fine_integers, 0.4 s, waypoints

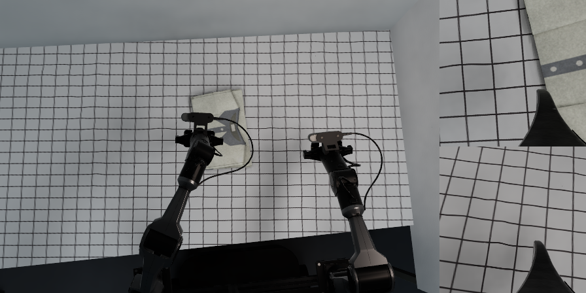R 433 -255 167, 63 5 -78, 7 -100 0, 41. L 472 128 137, 39 6 -92, -7 -99 -10, 41. Camera 240 65 1461, 14 0 -99, -4 -100 0
43273,-25469,16724,-29350,-987,-10396,4109,47157,12801,13702,-29966,1307,-6059,4126

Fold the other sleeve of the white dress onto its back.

43252,-25489,16705,-29370,-1010,-10381,4178,47226,17054,15330,-30328,2061,-7389,4182
